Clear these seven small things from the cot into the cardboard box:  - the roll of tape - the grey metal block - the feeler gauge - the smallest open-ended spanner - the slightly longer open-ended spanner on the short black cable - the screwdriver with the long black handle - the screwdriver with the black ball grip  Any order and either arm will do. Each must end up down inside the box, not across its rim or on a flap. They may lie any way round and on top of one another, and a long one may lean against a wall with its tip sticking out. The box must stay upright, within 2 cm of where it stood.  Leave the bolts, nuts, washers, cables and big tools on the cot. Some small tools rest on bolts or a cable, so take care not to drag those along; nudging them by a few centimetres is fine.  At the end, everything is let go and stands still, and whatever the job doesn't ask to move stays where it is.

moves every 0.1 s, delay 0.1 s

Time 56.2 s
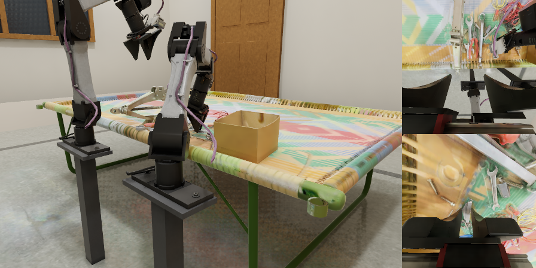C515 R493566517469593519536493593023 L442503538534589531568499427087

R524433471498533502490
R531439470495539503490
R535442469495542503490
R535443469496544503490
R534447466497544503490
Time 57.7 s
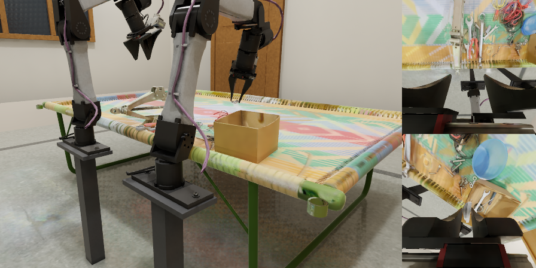C515 R527537473488592537593523472023 L442503538534589531568499427087

R515528472503529503490
R505542481501519503490
R498548487500511503490
R497540491500507501490
R498532492500505500490
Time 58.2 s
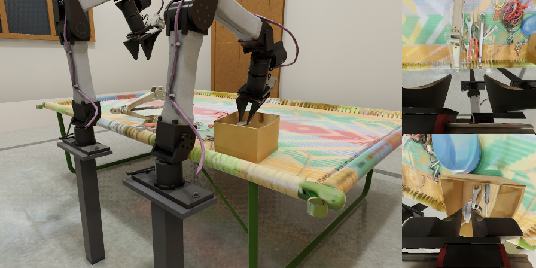C515 R531556468494591540584526453023 L442503538534589531568499427087

R500524493500505500490
R500521494500504500490
R501514494500504501490
R500508494499504501490
R501503494499504501490
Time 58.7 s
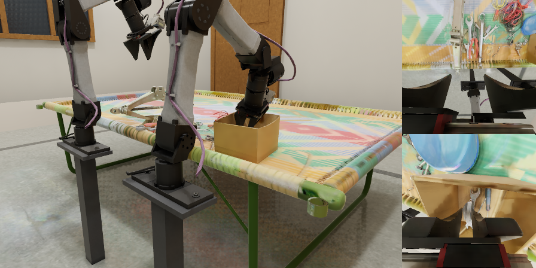C515 R530563467495591541584526453023 L442503538534589531568499427087

R502501495500504500490
R502501495500504500490
R502501495500504501490
R502500495500504501490
R502500495500504500490
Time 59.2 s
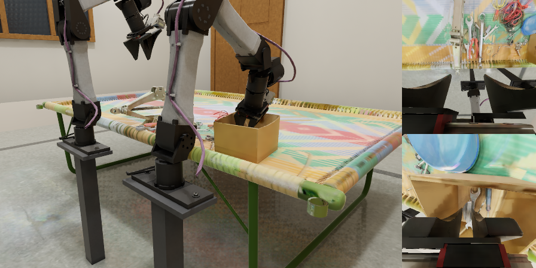C515 R530564467495591541584526453023 L442503538534589531568499427087

R502500495499504500490
R502500495499504500490
R502500495499504500490
R502500495499504500490
R502500495499504500490
R502500495499504500514
R502499496500503500513
R502498497500502499511
R502498498
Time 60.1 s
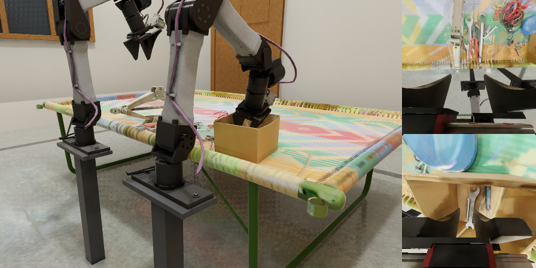C515 R530564467495591541582527450035 L442503538534589531568499427087

R502483498
R502467499
R505441501501500497500
R511419507505500494500
R508412516506499491529
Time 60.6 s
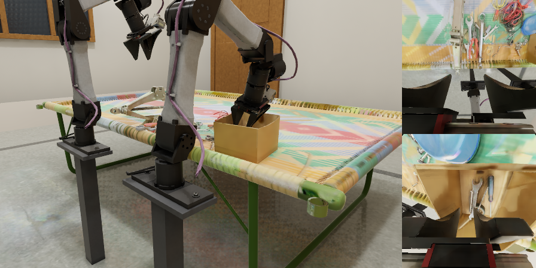C515 R528553464489593535580529448035 L442503538534589531568499427087

R503414522507497491529
R489441541506493490516
R476469560505488490500
R465492569501485493500
R466501571499486493500
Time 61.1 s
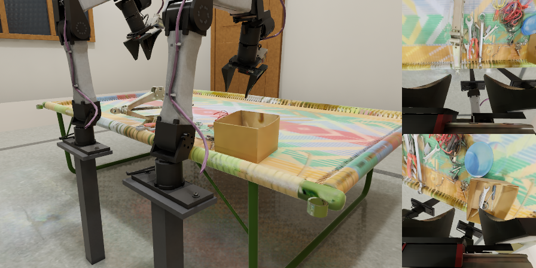C515 R522531482493591541589524462064 L442503538534589531568499427087

R469503570501486492500
R469503569503486491500
R470511568504484490500
R470518568505482490500
R471528565505479489500
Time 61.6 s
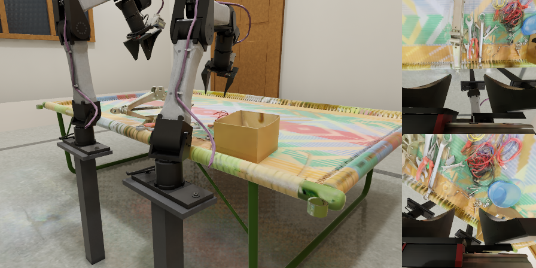C515 R507537511491591541597517484064 L442503538534589531568499427087

R472535562506477489500
R473538560506475489500
R473540559507473489500
R476537553508475489500
R478535547508477491500
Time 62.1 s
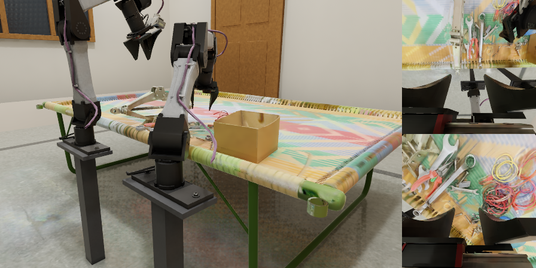C515 R495556535486589543599508514064 L442503538534589531568499427087

R486527531506483493500
R493522521505488495500
R497510511504493496500
R497504505502495498500
R496505500500496498500
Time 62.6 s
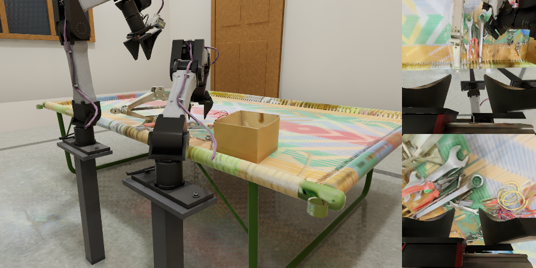C515 R492565543486588546596502526064 L442503538534589531568499427087

R496502501500496499500
R496502500500497499500
R496501501501497499500
R496501501500497499500
R496499501500497499500
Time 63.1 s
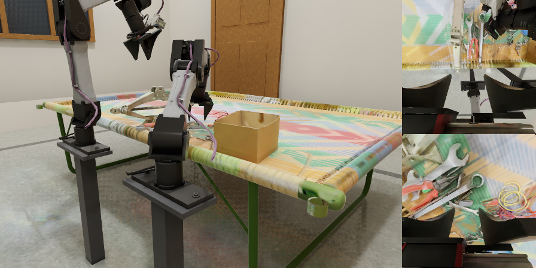C515 R492566543485588546596502527064 L442503538534589531568499427087

R496498502501497499500
R496497504502497499500
R496497504502497499500
R496497504502497499500
R496497503502497499500
R495503503502497499500
R494509501
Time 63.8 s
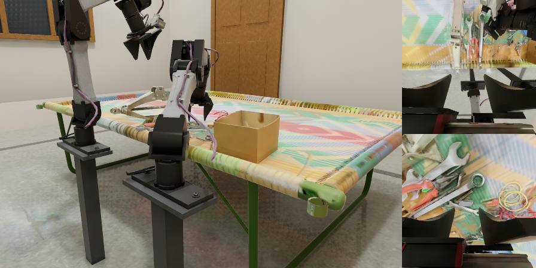C515 R492566544486587547596501528064 L442503538534589531568499427087

R493515496
R493512495
R494506496
R496501498
R496506496
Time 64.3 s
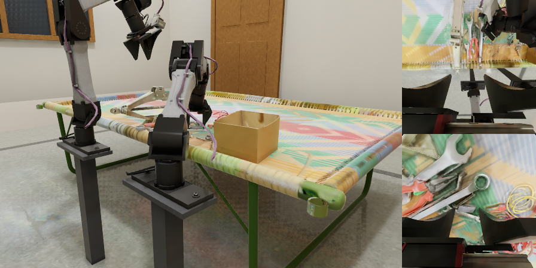C515 R491574544485587546596501529064 L442503538534589531568499427087

R496511494
R496511493
R497511492497500499500
R497511492496500499500
R497511492496500499500
